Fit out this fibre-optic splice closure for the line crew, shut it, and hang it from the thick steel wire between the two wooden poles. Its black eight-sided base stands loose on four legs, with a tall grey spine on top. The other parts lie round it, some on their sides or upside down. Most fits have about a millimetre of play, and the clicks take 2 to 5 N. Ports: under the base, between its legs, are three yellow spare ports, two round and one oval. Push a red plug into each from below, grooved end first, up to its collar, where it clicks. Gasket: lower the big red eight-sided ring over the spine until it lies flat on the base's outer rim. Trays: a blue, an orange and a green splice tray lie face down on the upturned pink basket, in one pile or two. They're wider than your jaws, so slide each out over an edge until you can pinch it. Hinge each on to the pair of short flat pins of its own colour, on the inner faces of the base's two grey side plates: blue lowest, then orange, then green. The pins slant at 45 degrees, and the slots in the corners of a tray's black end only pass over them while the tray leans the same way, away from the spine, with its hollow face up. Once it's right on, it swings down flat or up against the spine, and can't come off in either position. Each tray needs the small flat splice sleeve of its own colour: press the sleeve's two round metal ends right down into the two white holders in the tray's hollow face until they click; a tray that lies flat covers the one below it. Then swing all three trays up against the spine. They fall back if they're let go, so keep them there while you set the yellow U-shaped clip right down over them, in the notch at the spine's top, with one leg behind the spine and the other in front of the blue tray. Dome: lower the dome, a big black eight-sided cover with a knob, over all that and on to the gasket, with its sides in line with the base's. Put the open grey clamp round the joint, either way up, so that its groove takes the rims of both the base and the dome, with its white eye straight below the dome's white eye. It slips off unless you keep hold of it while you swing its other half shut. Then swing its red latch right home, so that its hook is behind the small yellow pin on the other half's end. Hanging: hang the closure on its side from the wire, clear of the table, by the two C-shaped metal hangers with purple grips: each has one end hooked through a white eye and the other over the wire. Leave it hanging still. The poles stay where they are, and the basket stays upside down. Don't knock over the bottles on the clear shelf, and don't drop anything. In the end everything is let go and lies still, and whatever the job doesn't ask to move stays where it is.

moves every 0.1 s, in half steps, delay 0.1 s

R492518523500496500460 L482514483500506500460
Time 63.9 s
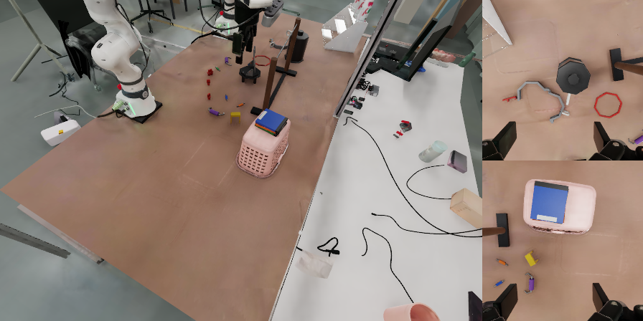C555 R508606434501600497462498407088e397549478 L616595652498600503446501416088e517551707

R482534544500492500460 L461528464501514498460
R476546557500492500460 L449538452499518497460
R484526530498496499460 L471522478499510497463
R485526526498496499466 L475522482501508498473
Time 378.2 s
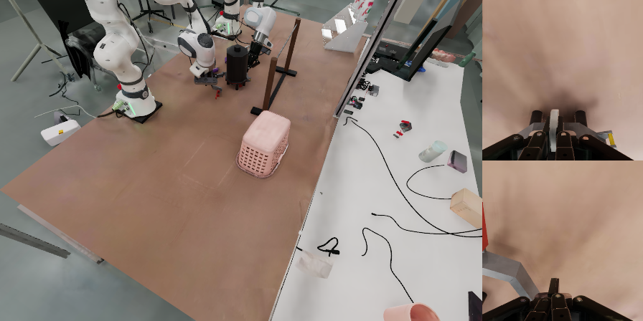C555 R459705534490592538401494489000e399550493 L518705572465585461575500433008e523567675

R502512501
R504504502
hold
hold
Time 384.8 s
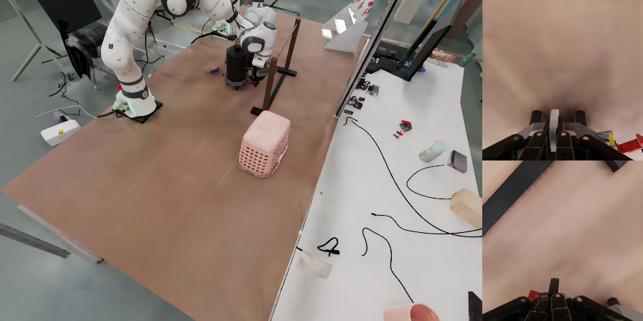C555 R533707540492599506410495457000e440580502 L518705571465585461575500433008e523567675

R515502529
R513502528
R511500529
R500500529
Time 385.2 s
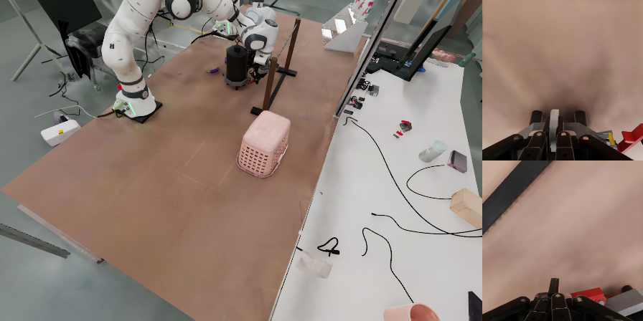C555 R536707547492599506410495457000e442584505 L518705571465585461575500433008e523567675

R492502527
R485502517
R484502510
R486500502
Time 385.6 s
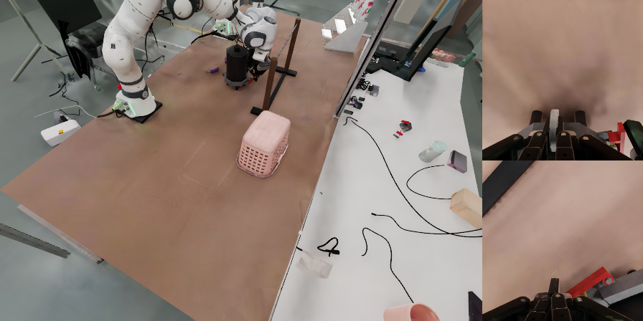C555 R534707553492599506410495457000e442585507 L518705571465585461575500433008e523567675

R486500502
R498486495
R507472486
R513460482
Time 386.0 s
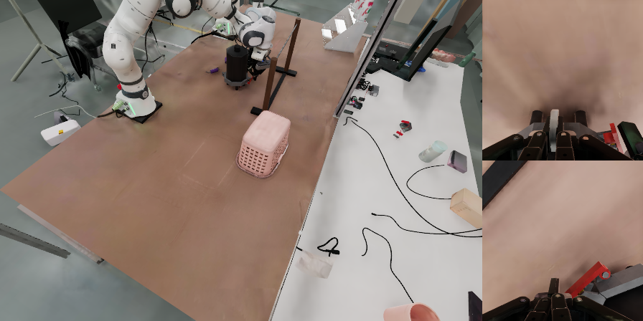C555 R533705554492600506410496457000e441583507 L518705571465585461575500433008e523567675

R516460479
R509482486
R502496492
R500504496
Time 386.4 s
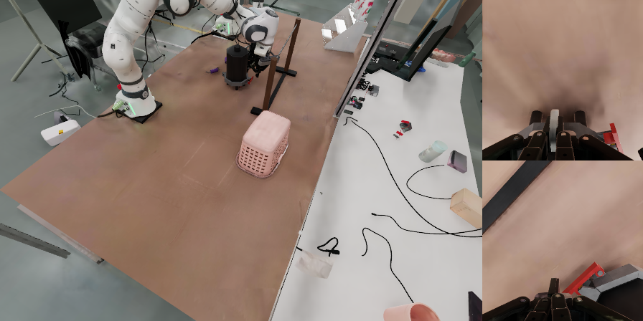C555 R535699552492600506410495457000e440581506 L518705571465585461575500433008e523567675

R502502496
R503502495
R502502496
hold
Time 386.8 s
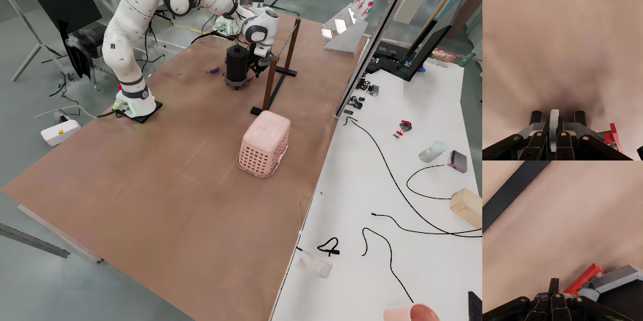C555 R535700551492600505410495457000e440581506 L518705571465585461575500433008e523567675

hold
hold
R486492474 L500500500500502500517
R472486447498502499500 L500500500500502500517
R461480431496504498500 L500500500500500500516
